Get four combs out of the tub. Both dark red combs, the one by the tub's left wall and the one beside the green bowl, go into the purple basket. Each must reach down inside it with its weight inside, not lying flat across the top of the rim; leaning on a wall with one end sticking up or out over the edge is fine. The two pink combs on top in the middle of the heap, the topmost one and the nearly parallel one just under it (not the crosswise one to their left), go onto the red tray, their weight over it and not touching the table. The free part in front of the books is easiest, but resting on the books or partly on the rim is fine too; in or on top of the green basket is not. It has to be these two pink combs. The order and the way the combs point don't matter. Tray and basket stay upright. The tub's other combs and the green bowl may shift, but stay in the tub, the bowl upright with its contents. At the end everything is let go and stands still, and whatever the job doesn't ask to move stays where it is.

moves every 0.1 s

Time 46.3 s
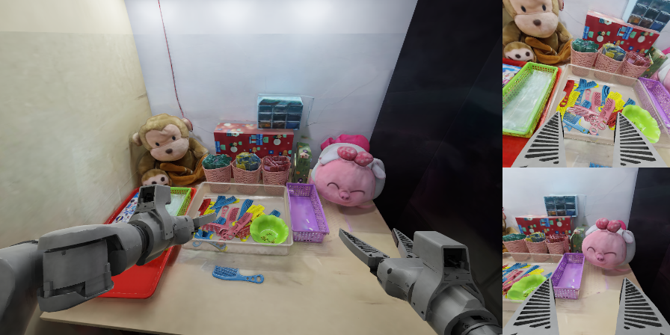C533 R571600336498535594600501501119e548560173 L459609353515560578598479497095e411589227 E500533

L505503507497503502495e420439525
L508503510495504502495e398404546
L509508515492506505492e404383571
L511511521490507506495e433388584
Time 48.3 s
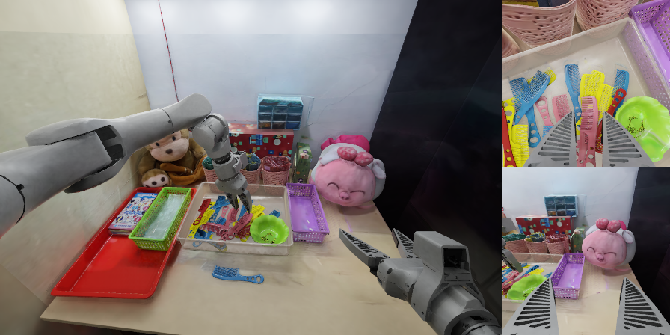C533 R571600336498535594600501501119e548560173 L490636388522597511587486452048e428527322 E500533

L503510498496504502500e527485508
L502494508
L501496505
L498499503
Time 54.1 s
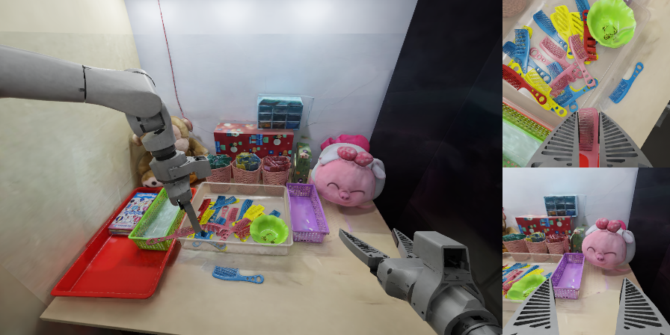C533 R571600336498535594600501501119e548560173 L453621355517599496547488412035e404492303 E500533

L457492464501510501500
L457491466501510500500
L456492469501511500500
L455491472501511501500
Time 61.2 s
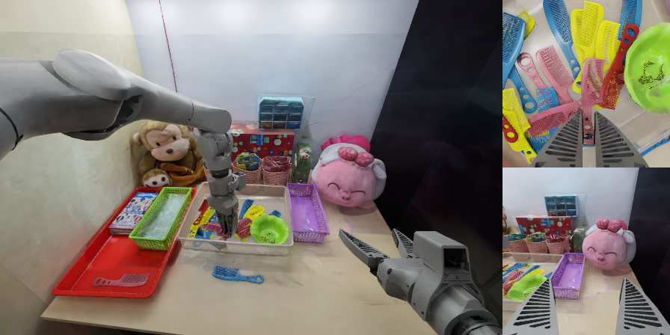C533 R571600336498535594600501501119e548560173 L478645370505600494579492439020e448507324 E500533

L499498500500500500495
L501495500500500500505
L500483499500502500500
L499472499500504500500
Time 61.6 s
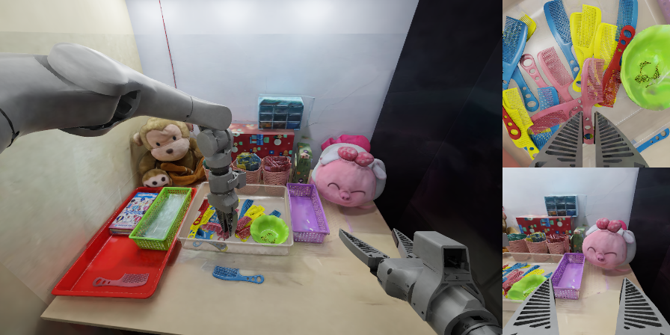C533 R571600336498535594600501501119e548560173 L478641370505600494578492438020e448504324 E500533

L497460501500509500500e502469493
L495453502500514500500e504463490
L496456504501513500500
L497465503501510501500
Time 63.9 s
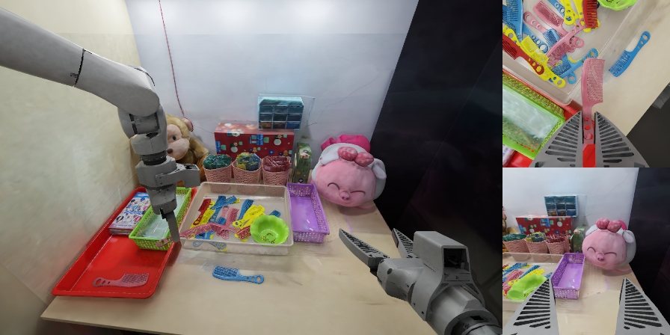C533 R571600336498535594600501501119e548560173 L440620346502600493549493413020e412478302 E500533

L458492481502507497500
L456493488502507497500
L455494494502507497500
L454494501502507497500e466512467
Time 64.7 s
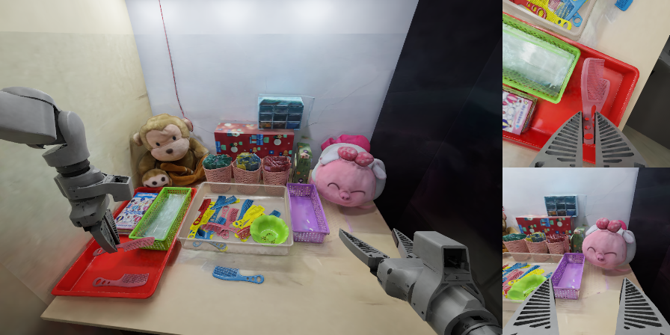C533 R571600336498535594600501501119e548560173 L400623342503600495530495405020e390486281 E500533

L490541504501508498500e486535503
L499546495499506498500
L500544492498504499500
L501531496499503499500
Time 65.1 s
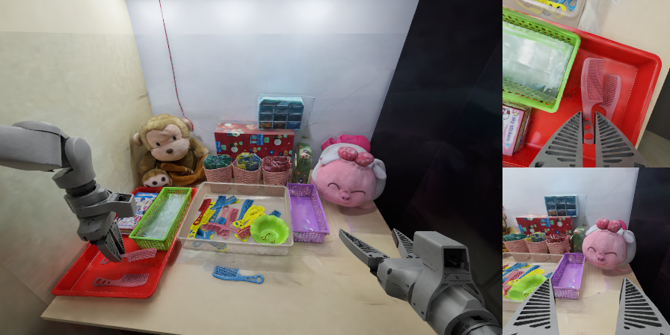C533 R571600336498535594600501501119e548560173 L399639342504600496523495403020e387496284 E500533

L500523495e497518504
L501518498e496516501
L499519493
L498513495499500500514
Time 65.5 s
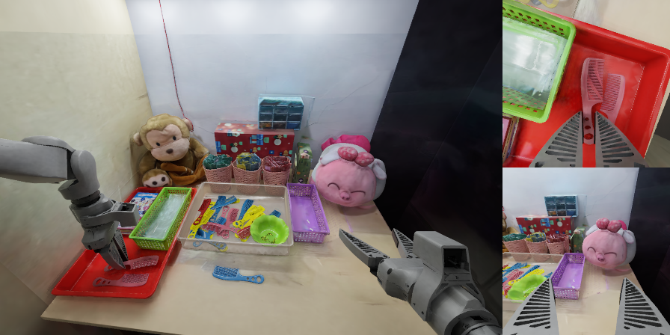C533 R571600336498535594600501501119e548560173 L399645342505600495522494403021e386501286 E500533

L499505499500500500510
L501501501500500500506
hold
hold
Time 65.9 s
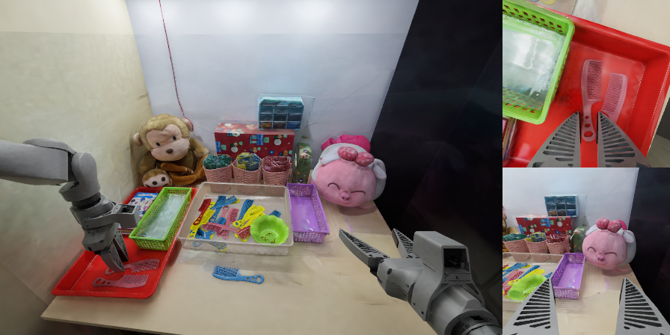C533 R571600336498535594600501501119e548560173 L399646342504600495521494402029e386501285 E500533

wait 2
L500482501500495500500
L499465502501490499500
L500449506502486499500
L501441509502484499500
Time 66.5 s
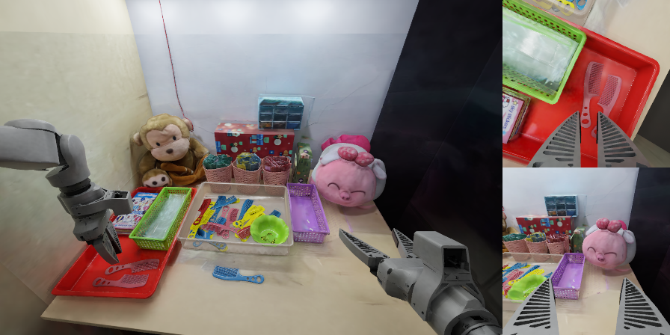C533 R571600336498535594600501501119e548560173 L398632342505600496536494407029e385497280 E500533

L515450518502482499510
L528462526502481499510e509486511
L536484527500483500519
L542502524498484500514
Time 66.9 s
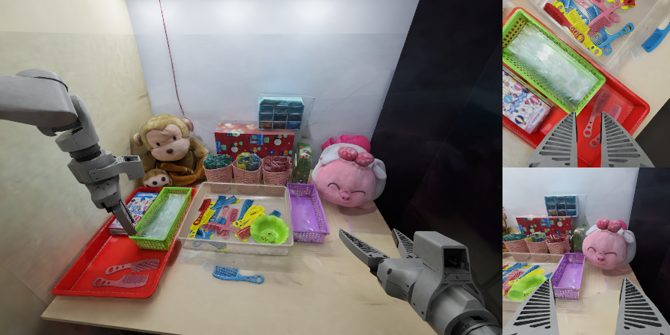C533 R571600336498535594600501501119e548560173 L411617355509600503558497419046e389492284 E500533

L543509524498484501521
L543510525498484501515
L542510525498485500521
L543510527498485500515
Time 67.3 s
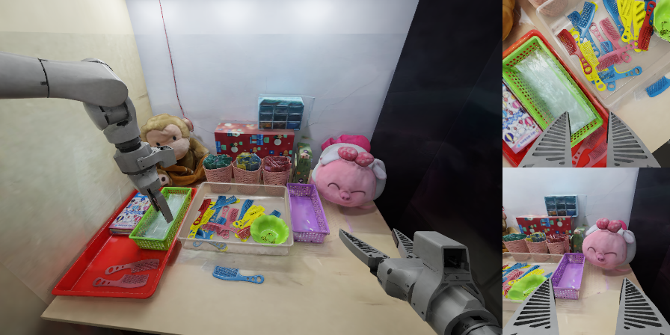C533 R571600336498535594600501501119e548560173 L430617368509599505576496435071e400493300 E500533

L544508529498484501522e543504540
L545507530499484501516e549501538
L547502537501485501521
L548501539502485500515
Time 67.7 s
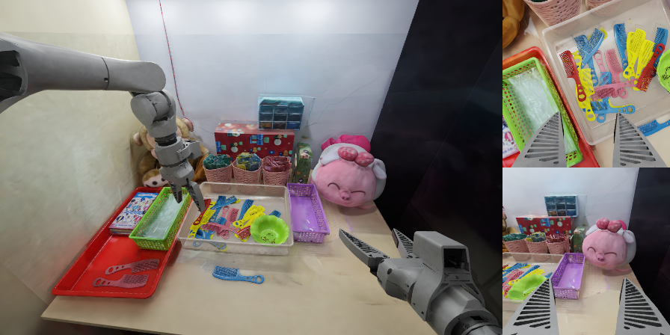C533 R571600336498535594600501501119e548560173 L448619380508599506589496454097e418495314 E500533

L547506538501484499523
L544511537501483500517
L528526529502482500512
L515538521502483500505
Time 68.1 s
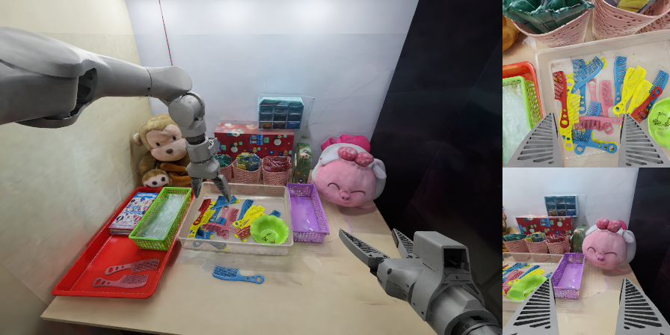C533 R571600336498535594600501501119e548560173 L463625392507599510597495478117e435501322 E500533

L500537511501487500500e509521506
L496530504501491500500
L497515502501496500500
L499506500
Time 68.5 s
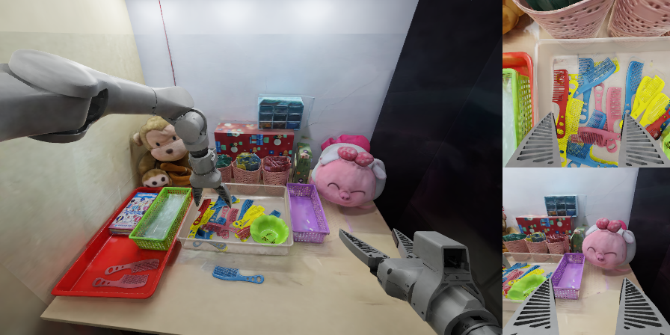C533 R571600336498535594600501501119e548560173 L462634394506599511599495488118e436507323 E500533

hold
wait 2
L498510500
L496519499
L496523497
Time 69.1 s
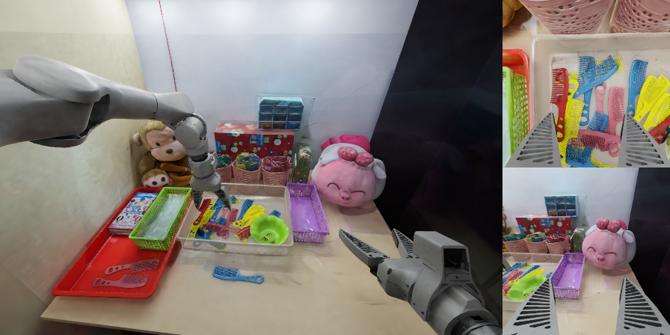C533 R571600336498535594600501501119e548560173 L462639394506599512599495488118e436509324 E500533

L496522497
L496517499
L497513500
L499509501
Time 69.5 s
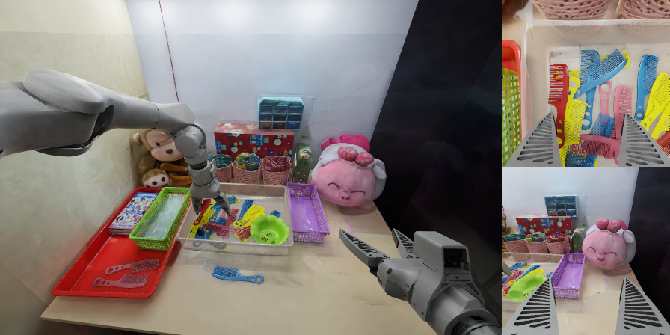C533 R571600336498535594600501501119e548560173 L461645393506599511599495488118e436513324 E500533

L499507501
L499504501
L499504500
L501503500
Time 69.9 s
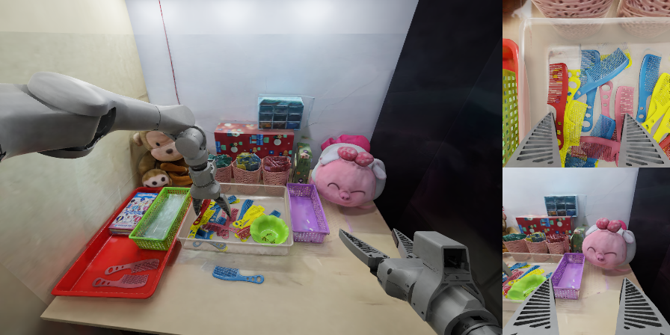C533 R571600336498535594600501501119e548560173 L461646394506599512599495488119e437514324 E500533

L502503499
L504502499499500499495
L506501498499500498495
L509500497499500497490e495502499
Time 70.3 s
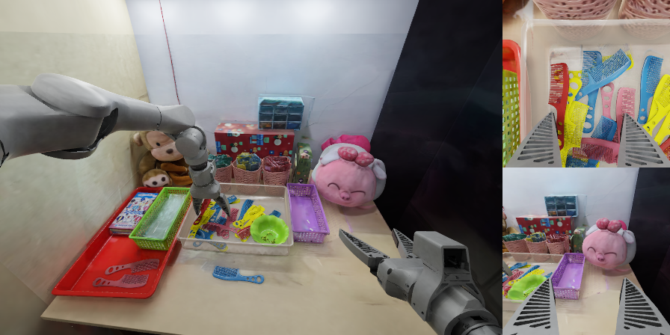C533 R571600336498535594600501501119e548560173 L461646394507599512599494489114e437514325 E500533

L511499496499500496490
L504501494499500497490
L503501494499501498490
L501494494497501499490
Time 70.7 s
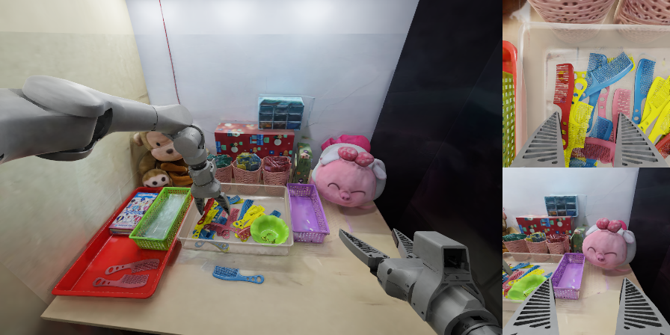C533 R571600336498535594600501501119e548560173 L462645394510599512599491489098e435514324 E500533

L499486494496500500490
L494485493496499501490
L490487492496499502490
L489492489497500501490
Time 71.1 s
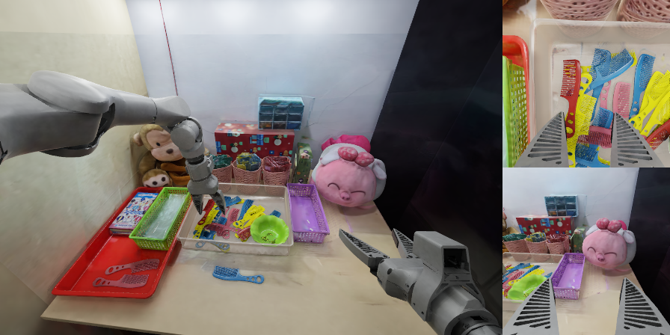C533 R571600336498535594600501501119e548560173 L460640391509599507599492490082e437513324 E500533

L490494488497500501490
L488495487497499501490
L489495486497499501490
L489496486497500501490
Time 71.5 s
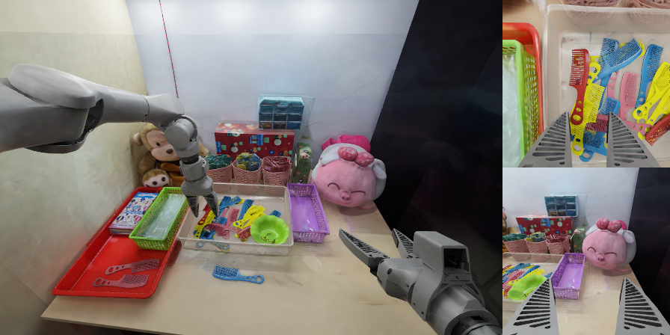C533 R571600336498535594600501501119e548560173 L455639386507600503599493491066e433511323 E500533

L490496488497500501490
L494497492498500501490
L499498496499500500490
L501499498500500500490
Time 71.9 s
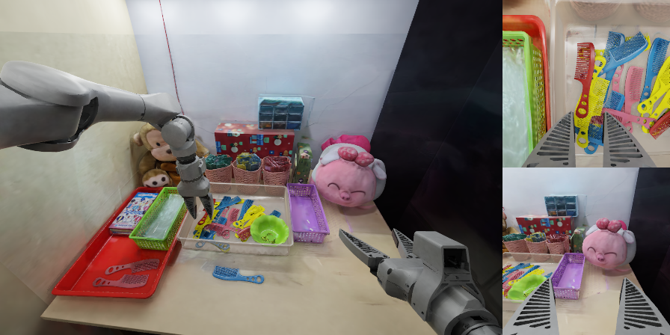C533 R571600336498535594600501501119e548560173 L453639384506600501599494492049e432510323 E500533

L501499499500500500490
L501498501500500500490
L501498501500500500492
L502499499
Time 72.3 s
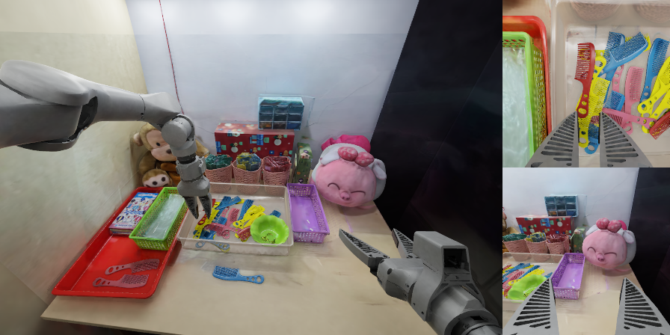C533 R571600336498535594600501501119e548560173 L453638384506600501599494492036e432510323 E500533

hold
hold
hold
L494510500
L488520502500500501500
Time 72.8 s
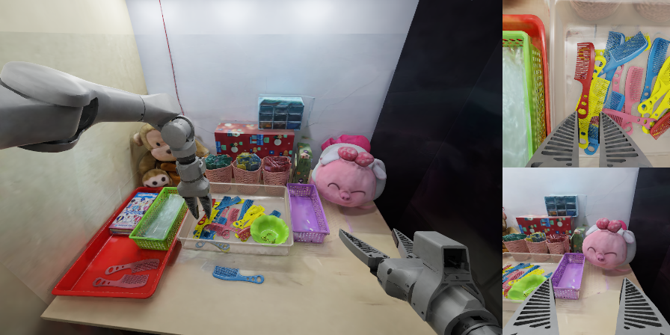C533 R571600336498535594600501501119e548560173 L452640384506600501599494492036e432511323 E500533

L490519501
L497513499
L498509501
L497507503
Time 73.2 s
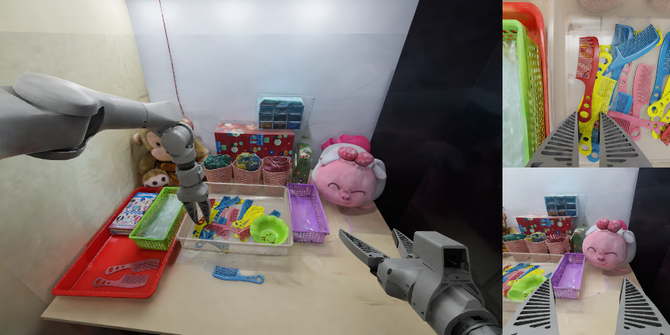C533 R571600336498535594600501501119e548560173 L451644384506600501599494492035e433514324 E500533

L497506503
L497505502
L496504502501500501495
L496503502501500501495e505499501
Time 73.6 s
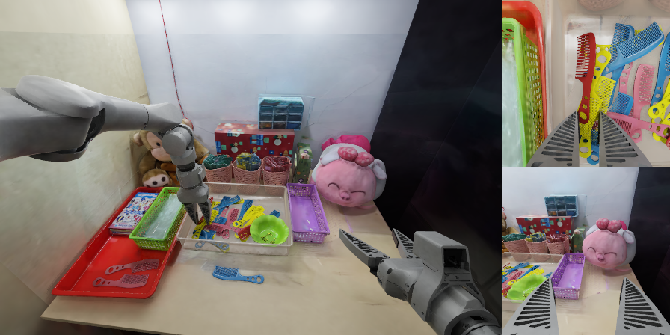C533 R571600336498535594600501501119e548560173 L451645384506600501599494492034e433514324 E500533

L496502502500500501490e505499501
L497501502500500502490
L497503500500500501490
L497504499500500501490
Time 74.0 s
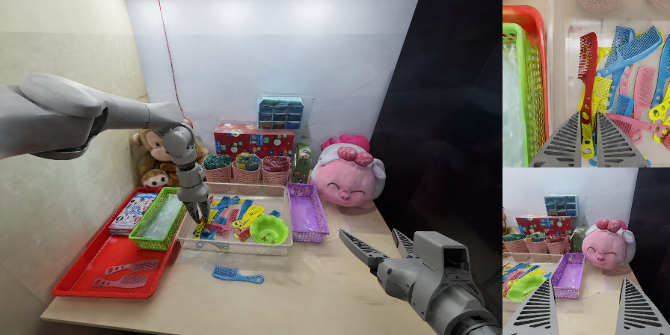C533 R571600336498535594600501501119e548560173 L451645385505600501600495492025e434514324 E500533

L498503499500500500495
L498503499500500500495
L498500498500500500490
L498497499500500501495
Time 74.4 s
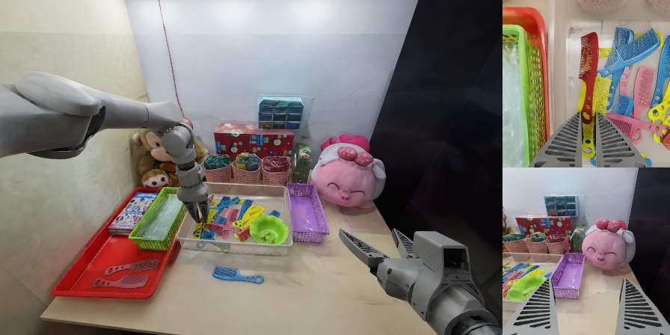C533 R571600336498535594600501501119e548560173 L451644385505600502600495492020e433512324 E500533

L501484498500501501490
L503473498501502500491
L508459498503503499493
L512451498505504499495
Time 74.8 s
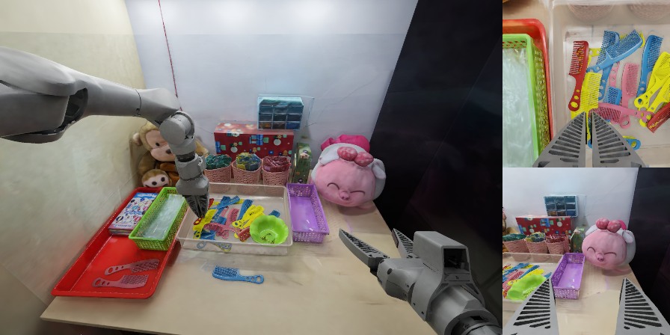C533 R571600336498535594600501501119e548560173 L453633382505600503599495488005e429505321 E500533

L512455501506503499495
L509464502505502499500
L503481503
L500493504
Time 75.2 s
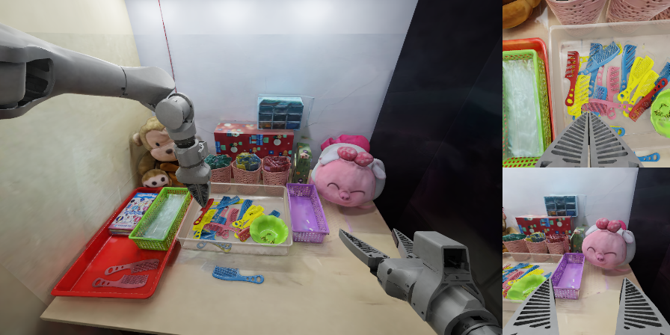C533 R571600336498535594600501501119e548560173 L456622382506600507599495484000e424496317 E500533

L499499503
L499500502
L499500502
L499500502
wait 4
L512501512500500501540
L524501524500499500540
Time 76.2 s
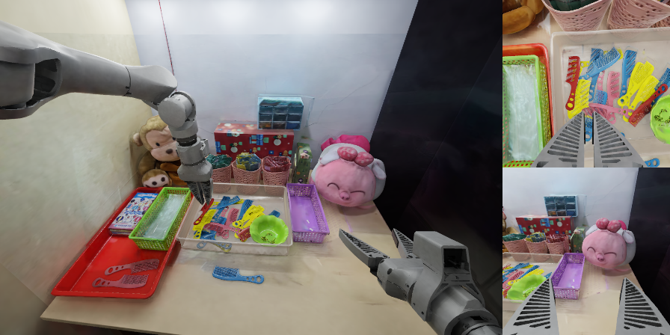C533 R571600336498535594600501501119e548560173 L458621386506599509599496486024e427497319 E500533

L523520523499499500540
L514538517499499500540
L502540507499499500540
L498532499499499500540
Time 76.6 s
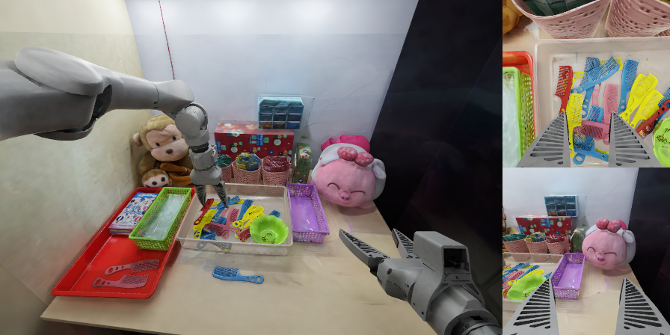C533 R571600336498535594600501501119e548560173 L463632393506599508599495488082e438506324 E500533

L497517499499500500540
L500506500499500500530
L501502498499501500515
L502502497500501500505
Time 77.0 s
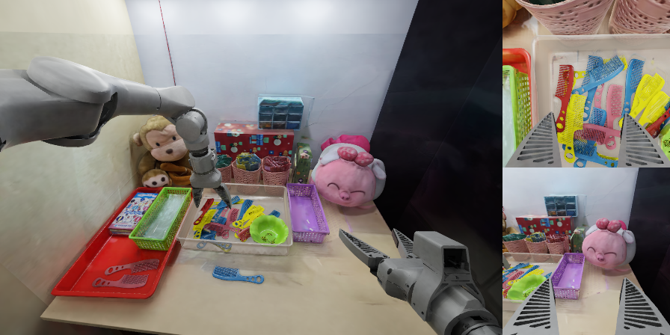C533 R571600336498535594600501501119e548560173 L462635393506599508599495488118e439509324 E500533

L501501498
hold
hold
hold
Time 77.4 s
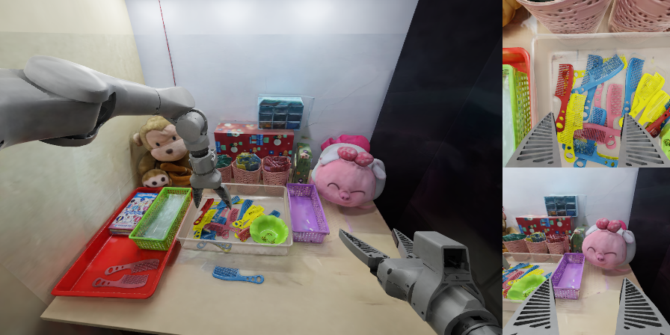C533 R571600336498535594600501501119e548560173 L462635393506599508599495488118e439509324 E500533

hold
hold
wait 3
L498510500
L497519500
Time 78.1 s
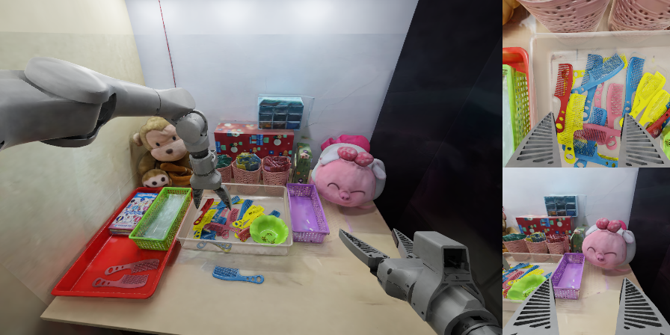C533 R571600336498535594600501501119e548560173 L462637393506599508599495488118e439510324 E500533

L497523500
L497523500
L498519500
L498515499
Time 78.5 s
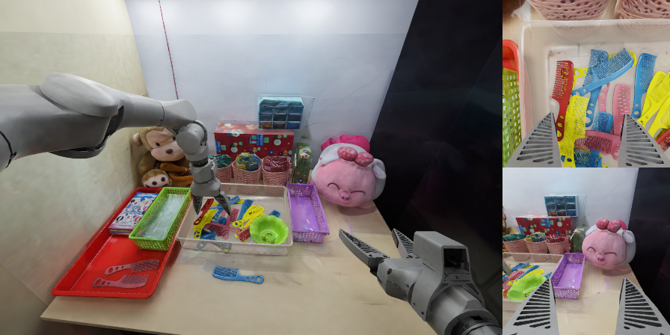C533 R571600336498535594600501501119e548560173 L461644393506599508599495488118e440514325 E500533

L499511499
L499509500
L499506500
L499505500
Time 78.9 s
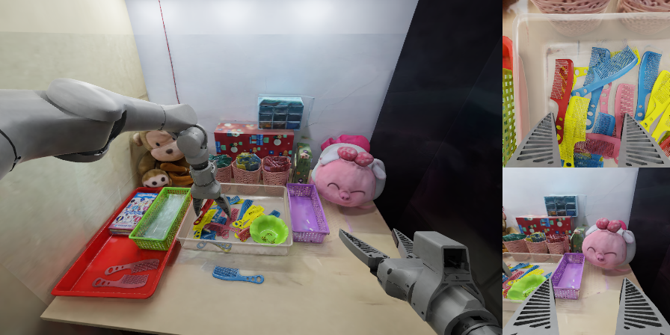C533 R571600336498535594600501501119e548560173 L461646393506599508599495488118e441516325 E500533

L501504500
L502503500
L504501499499499499495
L505500499499499498495
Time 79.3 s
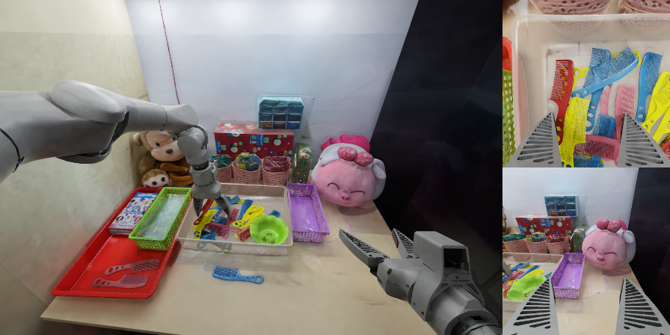C533 R571600336498535594600501501119e548560173 L461646393506599508599495488115e442516325 E500533

L508499497499500497490
L508498496499500497490
L508498497499500497490
L508498497499500497490
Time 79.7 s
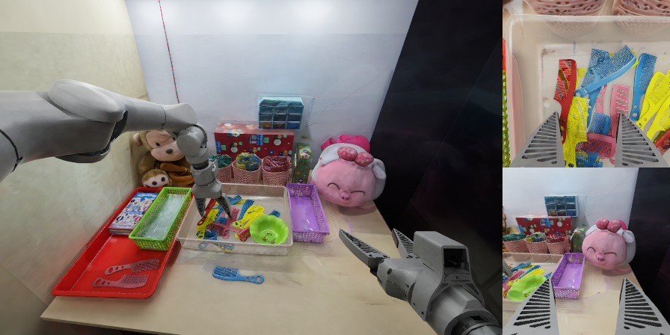C533 R571600336498535594600501501119e548560173 L463646393509599508599492488100e441516325 E500533

L507498497499500497490
L506499497499500497490
L500491497498500499490
L493483497496500501490
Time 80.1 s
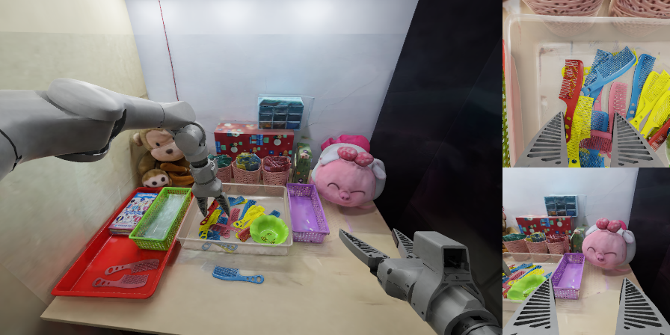C533 R571600336498535594600501501119e548560173 L464643392512599506599489489084e442516325 E500533

L490484495496500501490e519498501
L487491490496500501490
L490493490496500500490
L488497488496500500490
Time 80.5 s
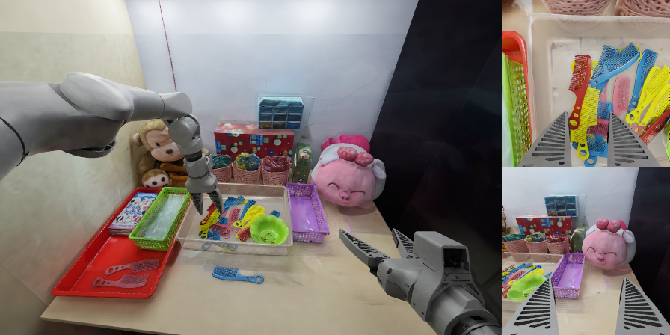C533 R571600336498535594600501501119e548560173 L459639389511599501599489489068e446515325 E500533

L484500486496500502490e494498500
L484500486496500502490
L490501491498500501490
L496502496499500500490
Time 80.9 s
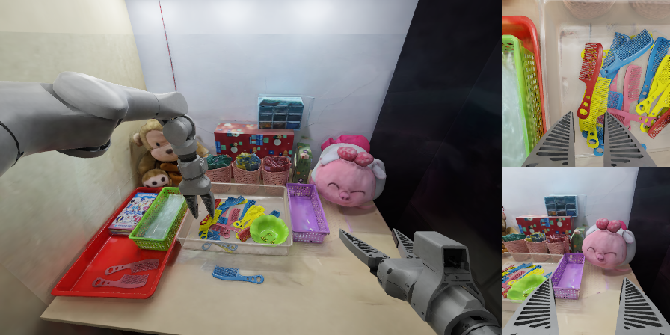C533 R571600336498535594600501501119e548560173 L454639385509600497599491489051e444514325 E500533

L501500500500500499490
L500500500500500500490
L500501498500500500490
L500500500500499500493
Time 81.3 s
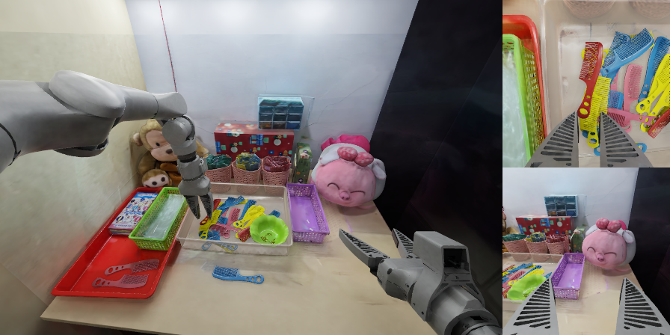C533 R571600336498535594600501501119e548560173 L454639385509600497599491489036e443514325 E500533

Le505501501
hold
L504499502
L503500500
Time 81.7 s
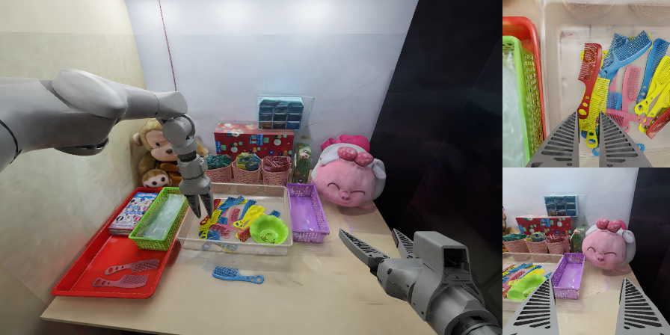C533 R571600336498535594600501501119e548560173 L454639385509600497599491489035e444514325 E500533

L499502499
L499501499
hold
hold
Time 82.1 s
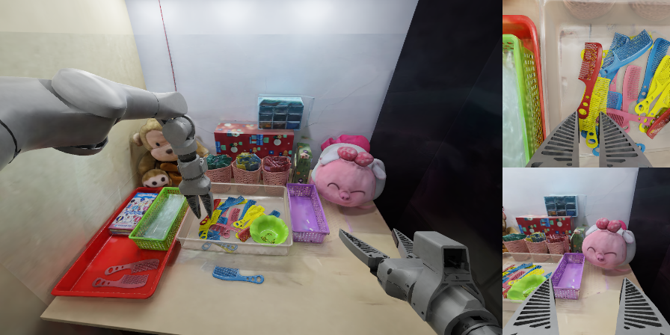C533 R571600336498535594600501501119e548560173 L454639385509600497599491490035e444514325 E500533

hold
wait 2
L499501505501503497500
L499502509502506494500
L497504508502507494495
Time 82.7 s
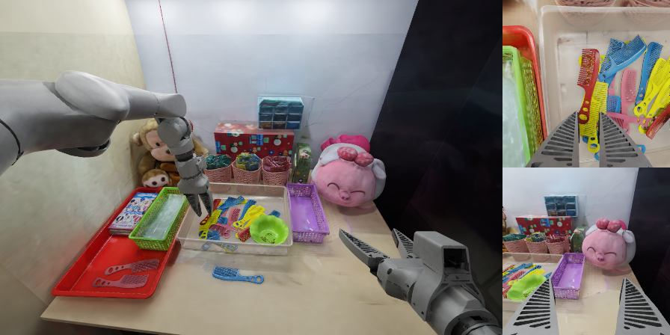C533 R571600336498535594600501501119e548560173 L454639388515599499598485484034e444515325 E500533

L498504507502507494495
L497504509503507494496
L498504509504507494500
L498508507503505496500
